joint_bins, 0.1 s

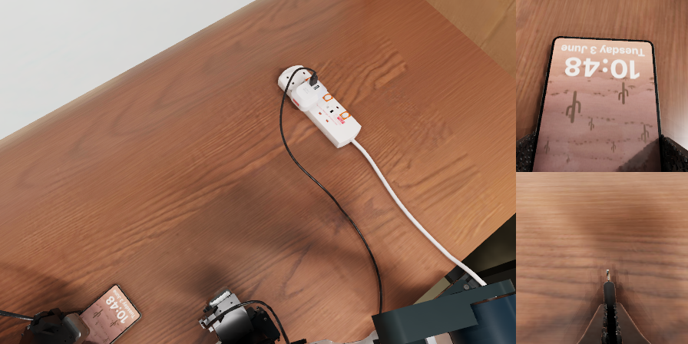R joints 69 104 38 3 39 56, 224 14 14, 71 6 -70, 9 -100 0, 6. L joints 13 121 66 -42 45 99, 340 216 14, 8 -71 -70, -99 -12 1, 78. Camera 151 -1 781, 31 -23 -92, -59 -80 0

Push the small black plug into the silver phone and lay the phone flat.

127 121 127 127 126 120 0 128 127 131 124 126 127 154
